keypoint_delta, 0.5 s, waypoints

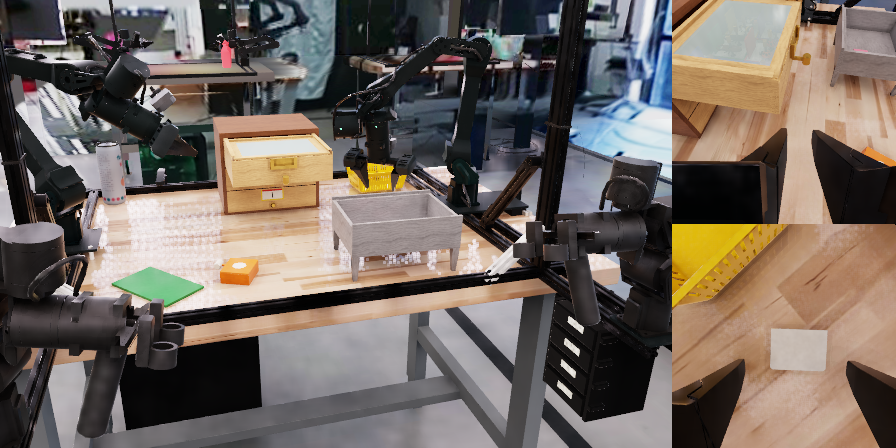R 116 455 1461, 10 96 25, 91 1 -42, 66. L -290 287 1151, 74 57 35, 43 0 -90, 17. Camera 503, 0 36 93, 100 0 0

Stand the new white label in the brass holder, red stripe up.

R503505502498501500504500492 L500500500502500496498500504
